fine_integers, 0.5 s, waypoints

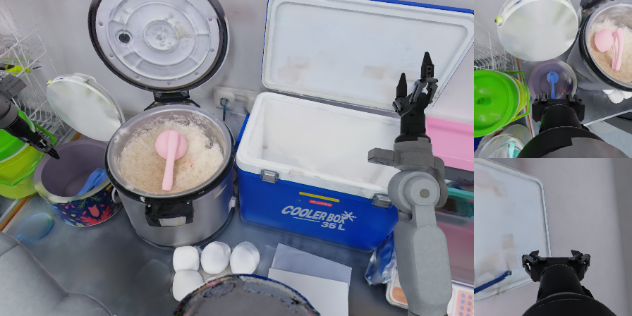R 716 -222 604, 85 14 51, -50 -9 86, 102. L 445 674 302, 22 -9 -97, -26 -97 3, 51. Camera -6 2 1027, 62 16 -77, 27 -96 2
71596,-22207,60446,7555,8883,15625,10180,44469,67381,30243,30373,-3934,3620,5146

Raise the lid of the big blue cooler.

done
